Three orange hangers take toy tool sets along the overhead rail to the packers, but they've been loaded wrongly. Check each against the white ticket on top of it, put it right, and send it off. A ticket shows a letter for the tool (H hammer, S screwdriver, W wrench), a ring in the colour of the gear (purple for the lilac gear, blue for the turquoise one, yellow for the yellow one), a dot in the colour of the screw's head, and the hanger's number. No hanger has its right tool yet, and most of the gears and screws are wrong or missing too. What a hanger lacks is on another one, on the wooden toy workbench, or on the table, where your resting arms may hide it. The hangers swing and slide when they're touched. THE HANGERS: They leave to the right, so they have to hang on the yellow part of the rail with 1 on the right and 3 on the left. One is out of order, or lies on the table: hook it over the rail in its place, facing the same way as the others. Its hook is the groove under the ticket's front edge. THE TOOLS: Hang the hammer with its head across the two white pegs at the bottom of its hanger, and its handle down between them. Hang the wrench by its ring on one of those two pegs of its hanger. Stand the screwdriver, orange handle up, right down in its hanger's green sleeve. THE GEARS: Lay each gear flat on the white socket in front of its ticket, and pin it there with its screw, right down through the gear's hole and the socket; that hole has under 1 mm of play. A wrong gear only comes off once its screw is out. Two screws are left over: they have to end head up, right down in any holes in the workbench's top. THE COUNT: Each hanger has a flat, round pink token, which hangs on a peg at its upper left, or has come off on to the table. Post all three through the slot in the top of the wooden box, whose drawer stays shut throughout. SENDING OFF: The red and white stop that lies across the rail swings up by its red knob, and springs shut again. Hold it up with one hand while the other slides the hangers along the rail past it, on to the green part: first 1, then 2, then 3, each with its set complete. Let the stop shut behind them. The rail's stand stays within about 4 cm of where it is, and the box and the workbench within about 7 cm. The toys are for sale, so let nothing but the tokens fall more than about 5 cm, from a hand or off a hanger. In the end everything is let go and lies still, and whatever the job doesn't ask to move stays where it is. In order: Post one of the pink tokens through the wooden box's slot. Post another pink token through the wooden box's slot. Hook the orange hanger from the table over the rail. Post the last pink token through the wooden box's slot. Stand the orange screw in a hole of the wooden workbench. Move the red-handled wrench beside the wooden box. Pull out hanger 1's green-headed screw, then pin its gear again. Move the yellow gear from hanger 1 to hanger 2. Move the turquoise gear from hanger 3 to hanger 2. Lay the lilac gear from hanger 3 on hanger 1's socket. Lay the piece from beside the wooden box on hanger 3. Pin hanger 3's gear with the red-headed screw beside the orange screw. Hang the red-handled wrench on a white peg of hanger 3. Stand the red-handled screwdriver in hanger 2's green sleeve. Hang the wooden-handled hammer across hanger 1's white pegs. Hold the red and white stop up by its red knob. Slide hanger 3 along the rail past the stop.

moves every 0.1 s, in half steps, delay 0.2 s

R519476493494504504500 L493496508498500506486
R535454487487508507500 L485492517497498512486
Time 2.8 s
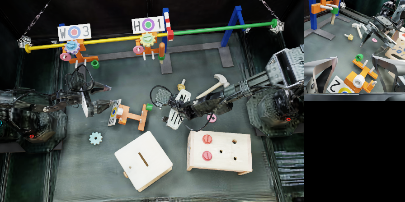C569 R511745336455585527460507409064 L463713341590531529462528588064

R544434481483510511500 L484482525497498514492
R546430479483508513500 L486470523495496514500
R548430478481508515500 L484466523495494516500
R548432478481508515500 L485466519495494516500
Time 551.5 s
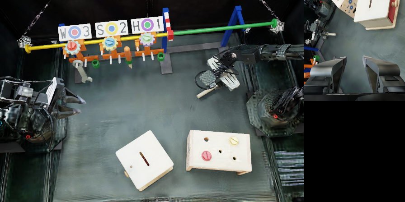C569 R562743364484598488554499416015 L442692321579562499551436557029

R445444506527464488490 L506498496
R439452505531464486490 L506496496
R435458507533468486490 L506496496
R431458507533468488490 L506494496
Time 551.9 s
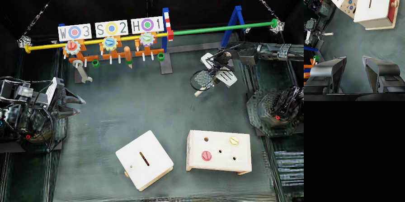C569 R555734364493600499567504426015 L442692321579562499551436557029

R429456505535468489490 L506496494
R429454507535470489490 L506494496
R431456505537472489490 L506496496
R432456503537472489490 L506496494
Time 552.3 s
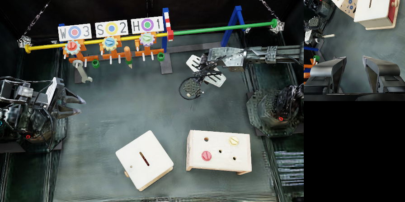C569 R544729365501598518580510441015 L442691321579562499551436557029

R432454503537472491490 L506496494
R432454501537474491490 L506496496
R432454499539474491490 L506498494
R430452497539474491490 L506496494
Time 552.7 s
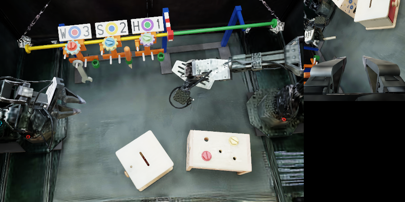C569 R533724365505592538589513457015 L442692321579562499551436557029

R428450495539476493490 L506496496
R428448493541476493490 L506496496
R428448493540478495490 L506496496
R428450493540478495490 L506496496
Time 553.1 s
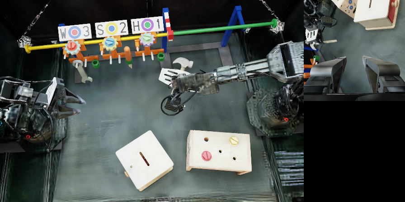C569 R521719364505581559596513474015 L442692321579562499551436557029

R432450493540478495490 L506496496
R434448495541478493490 L506496496
R436448493543478491490 L506496496
R440448492543478493490 L506494496
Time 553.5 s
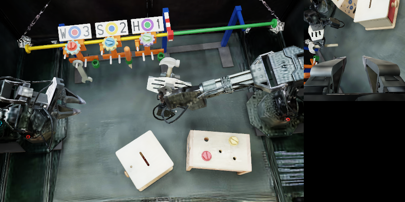C569 R510715363501565576599511489015 L442692321579562499551436557029

R444448492541478493490 L506496496
R448450492536482495490 L506496496
R460456495528486498490 L506496496
R474464504520490502490 L506498496
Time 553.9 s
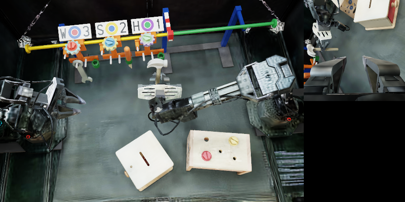C569 R501712362495546589600504503015 L442692321579562499551436557029

R481474509514492503490 L506496496
R483476513512494503490 L506494496
R487478515510496503490 L504496496
R487478515510496505490 L506494496
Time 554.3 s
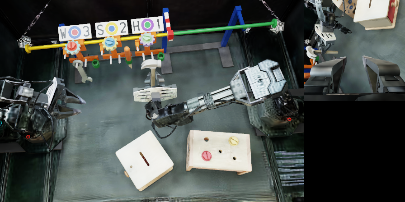C569 R497712363492539592600502508015 L442692321578562499551436557029

R489476517508498505490 L504496496
R489478517508498505490 L504496496
R491474513508498505490 L506494496
R491470507506498506490 L504496496
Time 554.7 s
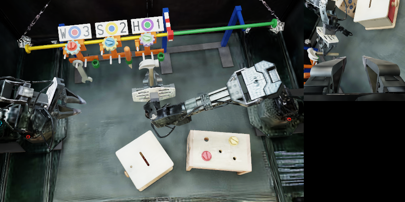C569 R496713365491535593600500510015 L442692321578562499551436557029

R494468506504498506490 L504496496
R496468504503500508490 L504494496
R496468504503500508490 L506494496
R496468504504500506490 L506494496
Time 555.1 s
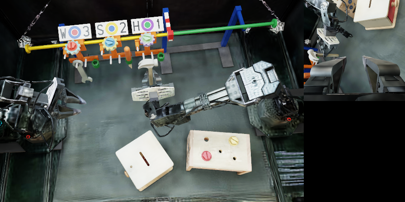C569 R495714365491535593599499510015 L442692321578562499551436557029

R496466504504500506490 L504494496
R496466502501500508490 L504494496
R496466502503500508490 L504496496
R498468504504500506490 L506494496
R498466504504500506490 L506494496
R496466502504500506490 L504494496
R498468504504500506490 L504494498
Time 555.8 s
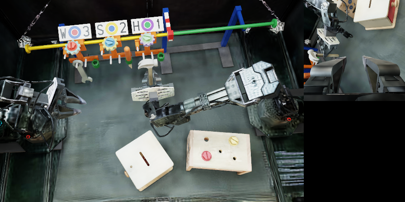C569 R495714365491534593599500510015 L443692321578562499552436557029

R498468504502500506490 L504494498
R500468504502500506490 L504494498
R498466504504500506490 L504494498
R498466504504500506490 L504494498
R498466504504500506490 L504494498
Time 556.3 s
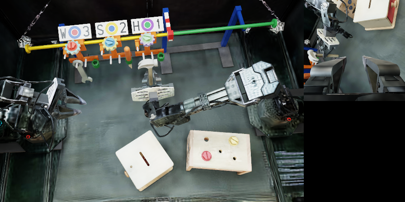C569 R495714365491535593599500510015 L443692321578562499552436557029

R498466504504500506490 L504494498
R498468504502500506490 L504494498
R498466504504500506490 L504492498
R498468504504500506490 L504494498
R498466504504500506490 L504494496
R498466504502500506490 L504494498
R498466504504500506490 L504494498
R498466504504500506490 L504494498
R498464504499500508490 L504494496
R496460504497498510490 L504494496
R498458506499500510490 L504494496
R498456504501500510490 L504494496
R500456504501500508490 L504492496
R500456502501500508490 L502494496
R498456502501500508490 L504494498
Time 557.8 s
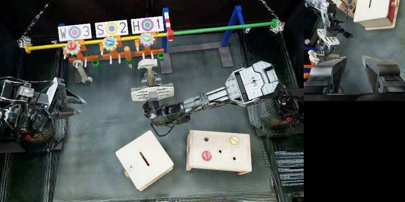C569 R495715366490536593599500510015 L443692321578562499552436557029

R498456502501500508490 L504494498
R498454504501500510490 L504494498
R498454504501500510490 L504494498
R498454504501500510490 L504494498
R500454504501500508490 L504492498
